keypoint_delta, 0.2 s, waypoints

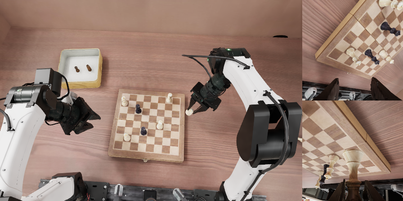R 147 687 287, -42 87 -26, 73 16 -66, 16. L -189 638 225, 47 88 10, 67 -43 61, 36. Camera 809, 0 90 43, 100 0 0

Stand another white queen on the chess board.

R468532512489481466463471478 L500500500497502497503498503
